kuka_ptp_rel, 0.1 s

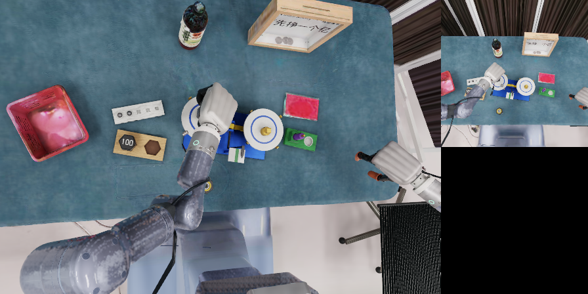R joints 49 -55 -39 -76 -98 82 17, 324 -376 150, -18 18 -97, 72 70 0, 48, tips -15 90 129, -26 136 140, -29 76 89, -43 78 74, -58 79 61. L joints -73 -72 -12 -102 14 46 71, 471 88 156, 1 1 -100, 78 -63 0, 40, tips 7 91 124, 26 125 144, 23 80 76, 40 82 68, 57 81 60. Camera 350 246 894, 5 -25 -97, -3 -97 25

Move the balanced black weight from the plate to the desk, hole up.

R: GRIP(53.0)
L: GRIP(0.0)
